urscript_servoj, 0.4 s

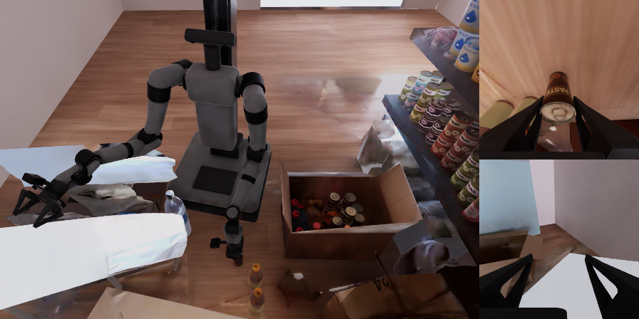R joints -11 9 22 -107 9 35 -4, 688 -400 598, 96 -24 -11, -24 -97 0, 89. L joints 8 9 -14 -77 -84 18 -66, 431 183 83, -1 9 -100, -100 -9 0, 49. Torso joints 150. Base. Camera 981 325 1347, -66 -15 -74, -23 97 0
servoj([-0.1977, 0.1613, 0.3879, -1.8641, 0.1524, 0.6067, -0.0707]) # right
rq_move(2) # right
servoj([0.1352, 0.1541, -0.2499, -1.3411, -1.4647, 0.3175, -1.1577]) # left
rq_move(117) # left
set_torso([0.150])
set_base([0.000, 0.000, 0.0000])

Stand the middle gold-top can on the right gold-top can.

servoj([0.1365, 0.1548, -0.2503, -1.3693, -1.4647, 0.3177, -1.1708]) # left
rq_move(59) # left
set_base([0.000, 0.000, -0.0004])
